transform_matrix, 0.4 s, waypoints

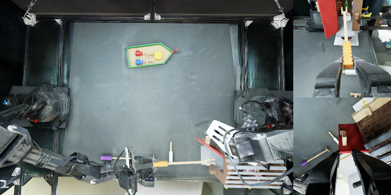R -100 -209 275, -9 6 -99, -57 -82 0, 20. L -202 -26 170, 10 -97 -23, -99 -10 0, 16. Camera -6 -1 870, 7 2 -100, 2 -100 -2
right matrix: 0.819 -0.567 -0.086 -0.100 -0.564 -0.824 0.058 -0.209 -0.104 0.001 -0.995 0.275; gripper: 0.020
left matrix: 0.023 -0.995 0.099 -0.202 -0.227 -0.102 -0.968 -0.026 0.974 0.000 -0.229 0.170; gripper: 0.016

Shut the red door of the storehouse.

right matrix: 0.818 -0.568 -0.085 -0.101 -0.566 -0.823 0.055 -0.209 -0.101 0.003 -0.995 0.257
left matrix: 0.021 -0.995 0.098 -0.208 -0.237 -0.100 -0.966 0.009 0.971 -0.003 -0.237 0.168; gripper: 0.000
